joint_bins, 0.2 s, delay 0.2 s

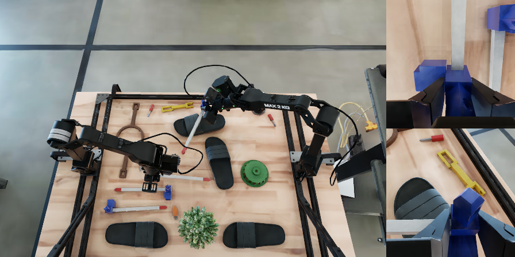R joints -31 106 72 -13 -5 -7, 246 -32 137, 29 64 -72, 92 -39 2, 22. L joints -6 100 63 -55 1 -2, -34 172 64, -1 2 -100, -100 7 1, 22. Camera -294 14 1054, 43 0 -90, 1 -100 0

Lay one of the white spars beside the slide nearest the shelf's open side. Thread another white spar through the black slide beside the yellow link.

128 101 100 124 164 156 0 143 159 171 115 127 195 0
